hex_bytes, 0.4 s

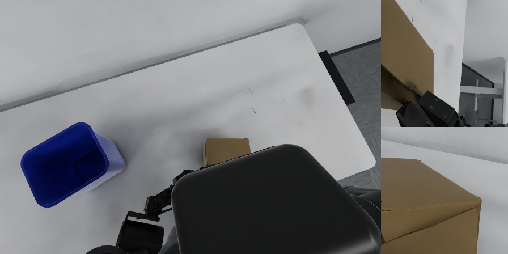R 176 680 6, -71 48 52, 39 88 -28, 30. L 62 683 2, 81 33 48, 51 0 -86, 0. Camera 859, 0 97 22, 100 0 0

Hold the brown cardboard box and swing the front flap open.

86B7338F48C37B294EC4D83080388881981F7F2FFF
